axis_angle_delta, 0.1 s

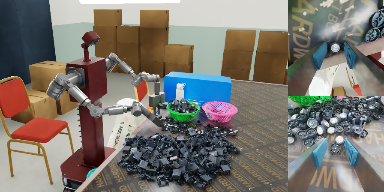R 600 -23 30, 48 53 -70, 74 -67 -1, 36. L 484 208 18, 0 1 -100, -45 -90 -1, 36. Camera 1034 -1616 863, -32 88 -34, 94 34 0

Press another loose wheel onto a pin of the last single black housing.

right position: -0.1 0.0 -0.8; rotation: 0.55 0.83 0.09 0.2; gripper: 3.6
left position: 0.0 0.0 1.2; rotation: -0.55 -0.81 0.20 0.2; gripper: 3.6
